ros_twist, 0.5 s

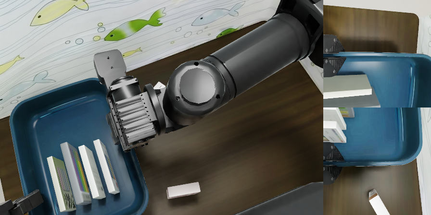R 335 77 157, 14 16 -98, 1 -99 -16, 6. L 279 307 157, 32 -14 -94, 0 -99 15, 6. Camera 159 55 766, 33 -13 -94, -36 -93 0

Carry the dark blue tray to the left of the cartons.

right_twist: {linear: {x: 0.000, y: 0.037, z: -0.104}, angular: {x: 0.00, y: 0.00, z: 0.00}}
right_gripper: {position: 0.000}
left_twist: {linear: {x: -0.002, y: 0.037, z: -0.103}, angular: {x: 0.00, y: 0.00, z: 0.00}}
left_gripper: {position: 0.000}
